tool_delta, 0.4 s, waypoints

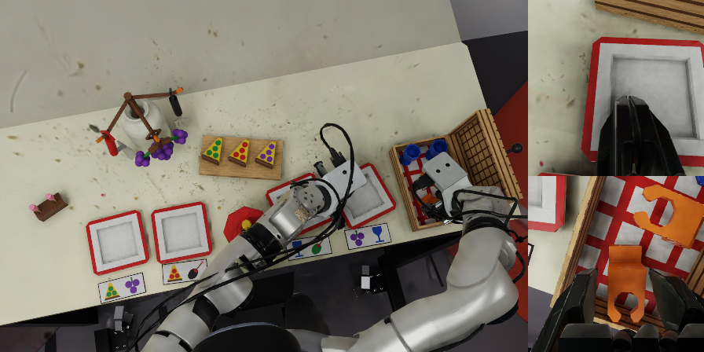R 315 895 215, -15 96 24, 84 0 54, 39. L 165 910 247, 66 66 36, 48 0 -88, 0. Camera 935, 0 96 29, 100 0 0

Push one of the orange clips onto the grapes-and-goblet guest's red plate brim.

R504501503499502501501 L494500503501499499500
